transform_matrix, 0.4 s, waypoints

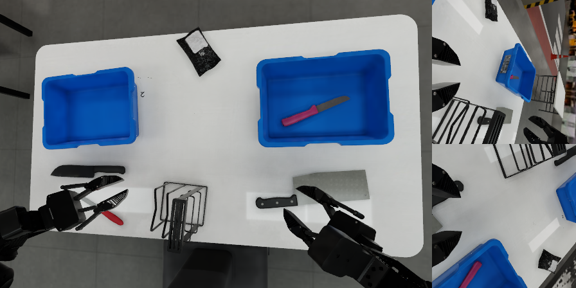R 350 -278 185, 33 52 -79, 86 -50 3, 47. L 369 118 192, 39 -81 -44, -89 -45 3, 24. Camera 450 -200 702, 4 18 -98, 1 -98 -18
right matrix: 0.380 0.864 0.331 0.350 0.693 -0.503 0.517 -0.278 0.613 0.033 -0.789 0.185; gripper: 0.047
left matrix: 0.220 -0.893 0.393 0.369 -0.382 -0.449 -0.807 0.118 0.897 0.028 -0.440 0.192; gripper: 0.024

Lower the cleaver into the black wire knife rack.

right matrix: 0.178 0.981 0.082 0.338 0.932 -0.195 0.305 -0.279 0.315 0.022 -0.949 0.137; gripper: 0.046
left matrix: 0.062 -0.996 0.067 0.363 -0.632 -0.091 -0.770 0.083 0.773 0.005 -0.635 0.163
